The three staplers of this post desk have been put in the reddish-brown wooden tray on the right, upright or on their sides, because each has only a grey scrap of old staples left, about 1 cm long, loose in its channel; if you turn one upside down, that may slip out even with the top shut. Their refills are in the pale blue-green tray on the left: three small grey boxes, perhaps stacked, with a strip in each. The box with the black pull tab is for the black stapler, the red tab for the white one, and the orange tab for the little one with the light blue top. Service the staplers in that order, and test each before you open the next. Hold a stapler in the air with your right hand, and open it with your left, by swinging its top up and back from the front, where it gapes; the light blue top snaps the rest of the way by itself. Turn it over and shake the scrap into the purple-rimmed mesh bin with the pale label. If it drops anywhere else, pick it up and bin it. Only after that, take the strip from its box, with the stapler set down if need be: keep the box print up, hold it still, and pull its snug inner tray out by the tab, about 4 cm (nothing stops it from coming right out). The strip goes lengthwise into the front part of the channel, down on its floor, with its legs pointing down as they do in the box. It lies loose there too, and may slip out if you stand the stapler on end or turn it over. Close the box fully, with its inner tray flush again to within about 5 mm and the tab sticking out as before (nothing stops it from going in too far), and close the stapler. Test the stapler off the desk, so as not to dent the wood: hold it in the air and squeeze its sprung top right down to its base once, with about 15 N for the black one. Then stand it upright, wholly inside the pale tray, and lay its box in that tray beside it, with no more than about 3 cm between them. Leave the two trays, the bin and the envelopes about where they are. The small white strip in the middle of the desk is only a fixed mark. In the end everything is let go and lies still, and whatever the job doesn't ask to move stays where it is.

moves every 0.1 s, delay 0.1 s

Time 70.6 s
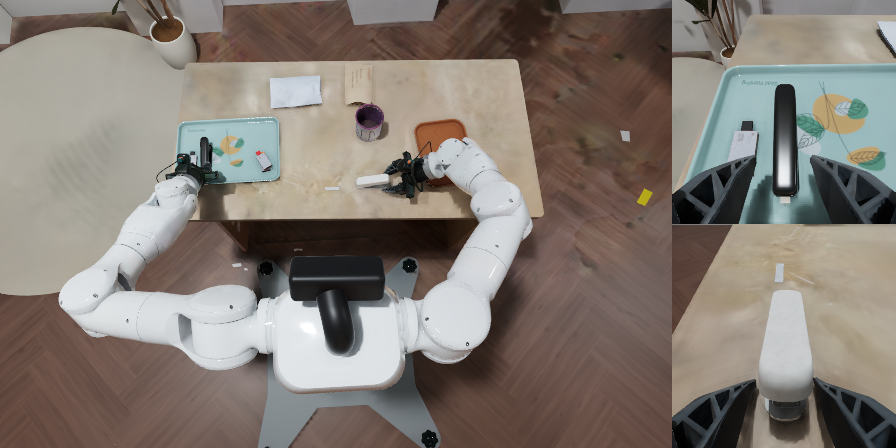C572 R537800381426567498497500600038e588704323 L393784392496567574600500506040e382702276

R500500500500500500485
R502500500500500500489
R501500501500500500489
R500500500500500500489
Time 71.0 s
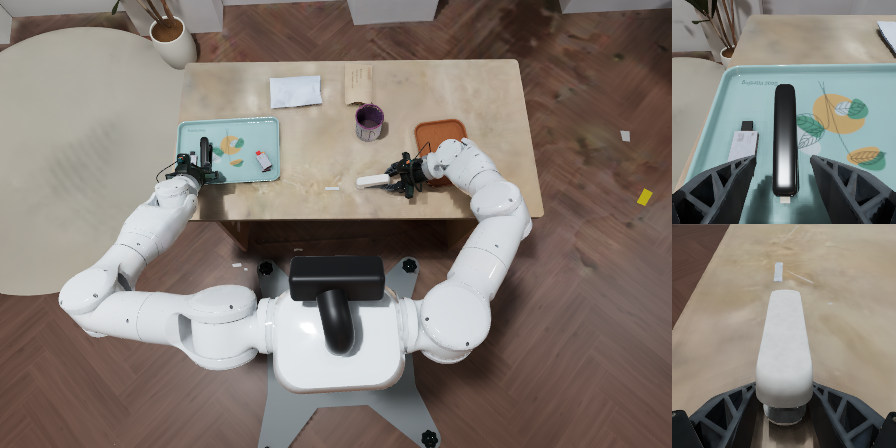C572 R536801381426567498497500600029e588703323 L393784392496567574600500506040e382702276

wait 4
R500490500 L516494498500507501500
R500481500 L533488496501514502500
R489463503504500500490 L553481494502521503500
R477452503508500500490 L563478492502526504500
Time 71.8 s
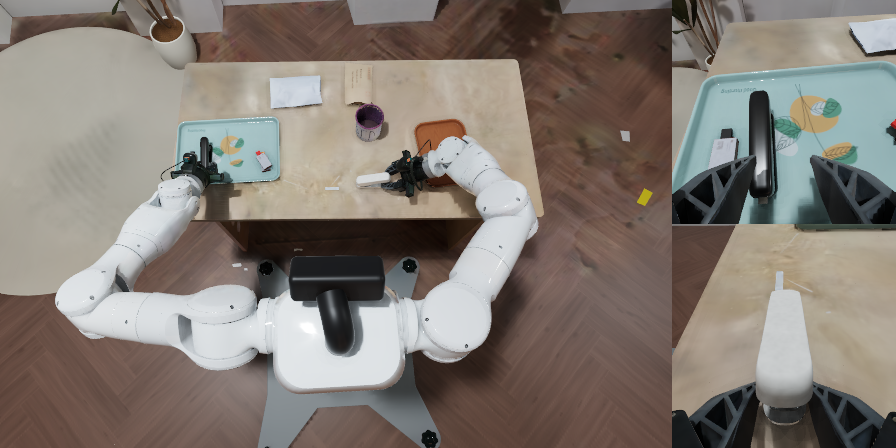C572 R535794381427568500498498600029e592698322 L405779391507566575599504488040e382700276

R466444503511499501490 L568476492503528503500
R462445501511498501490 L567476492503527503500
R462446501511498501490e515480487 L567476491503527502500
R463447502511498502490e513485488 L568475492504527502500
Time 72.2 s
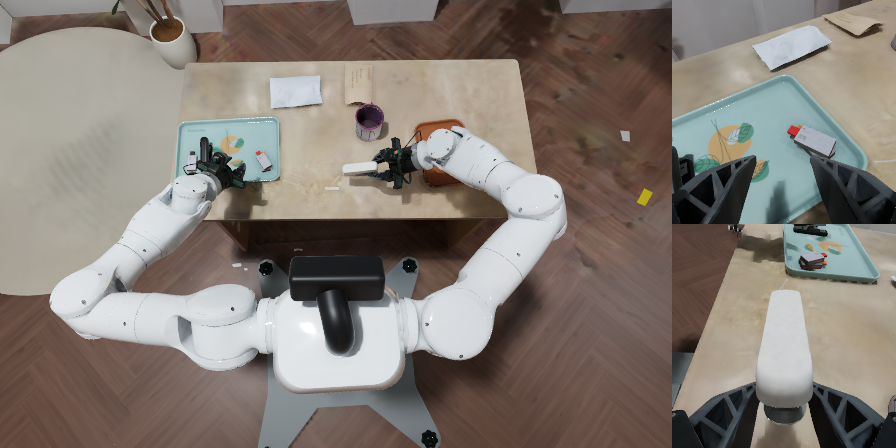C572 R522773382427568509497483599029e598686318 L432770387533564569586509450040e382699276

R470458502509499503490 L567475493505527502500
R479471501507499501490 L568474493505528501500
R491487500 L567474493505527500500
R497494500 L567474493505527500500e513522523
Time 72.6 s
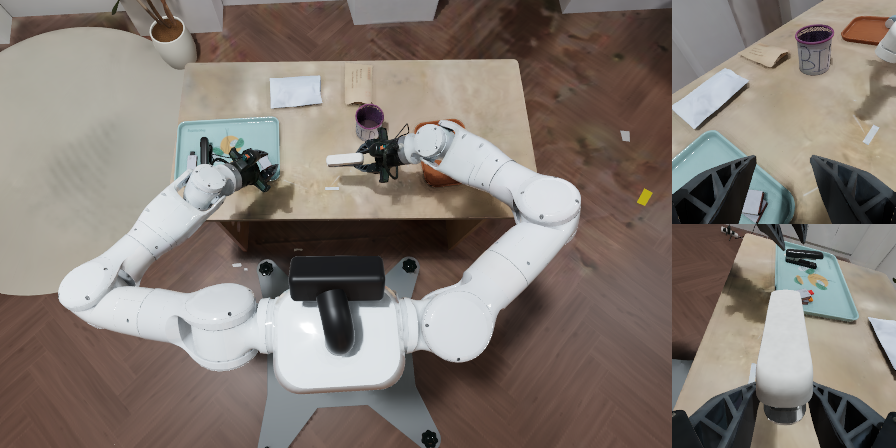C572 R513761383425565515496474596029e601682316 L460760384557561555560516421040e384703283

L567475492505528500500e517524528
L565474494505527499500
L564473494505526499500
L564474494505526498500
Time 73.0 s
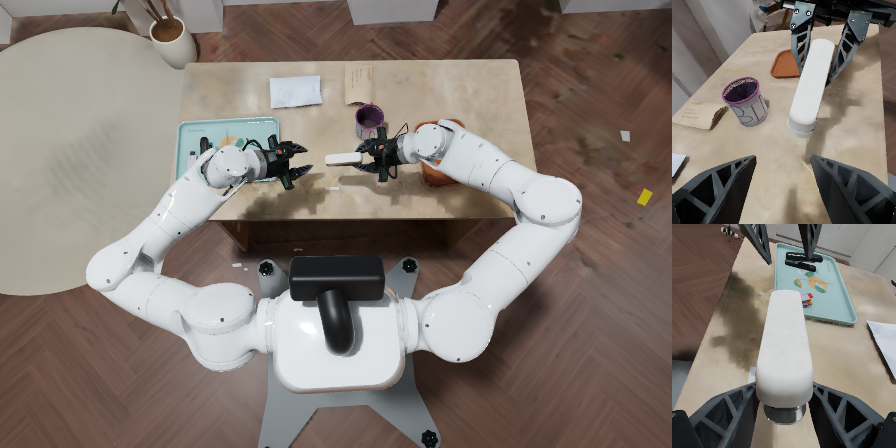C572 R513761383425565515496474596029e601681316 L487751380575558532524522405040e391710295

L549480496504520498500
L534486498503514499500
L515494500502506500500
L505498501
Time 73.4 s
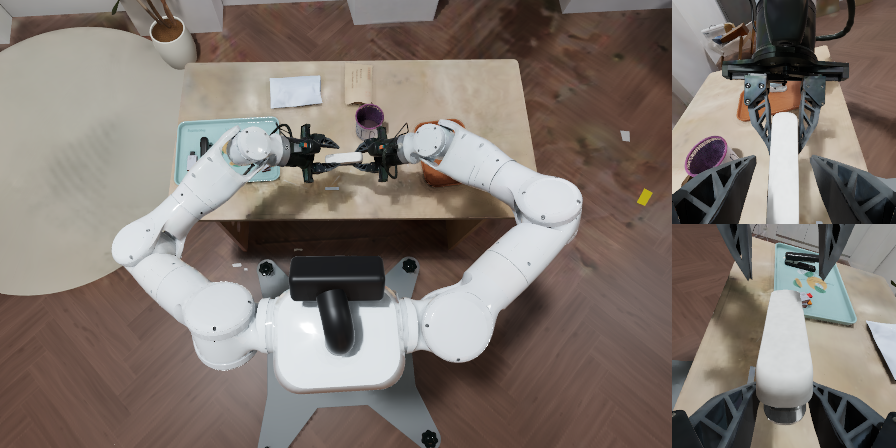C572 R513761383425565515496473596029e601681316 L502745378581555518504525403040e398712305

hold
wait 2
L508506502
L516511503
L519513502
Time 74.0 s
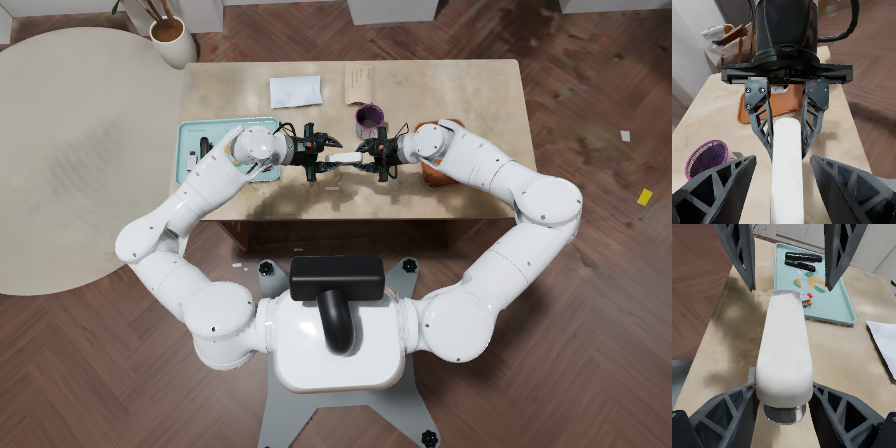C572 R513761383425565515496473596029e601681316 L504746379581555518504526404040e400712307

L518514503
L514511502
L510508501
L505504501500500500483
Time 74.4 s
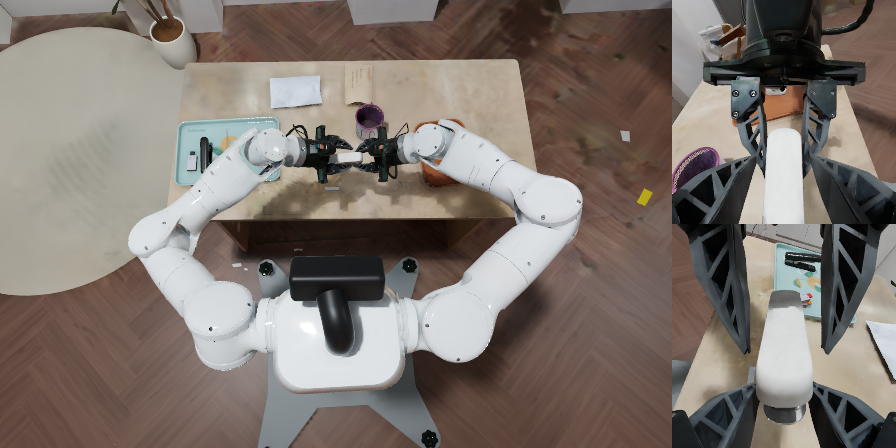C572 R513761383425565515496473596029e601681316 L510750380581555518504526404040e404715310

L502501500500500500483
L501500500500500500490
hold
hold
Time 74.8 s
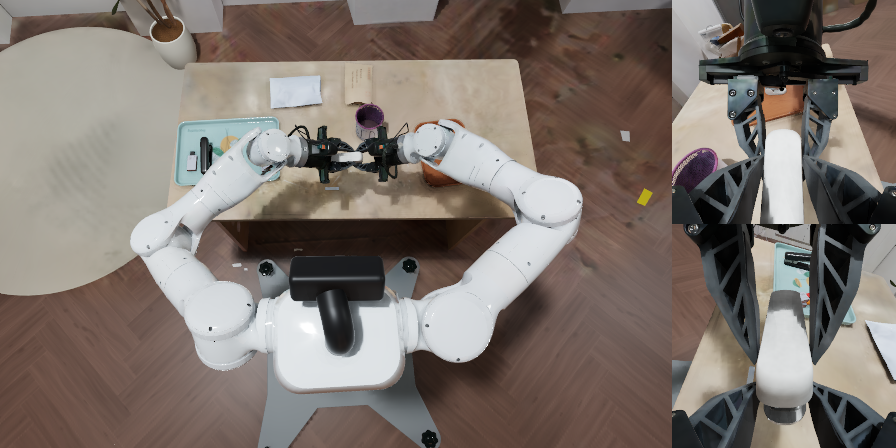C572 R513761383425565515496473596029e601681316 L511751380581556518504526404028e405716310

hold
L500500500500500500506
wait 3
L492488497500503492500
L483477493500505483500
L471475493500505479500
L463480494500505478500
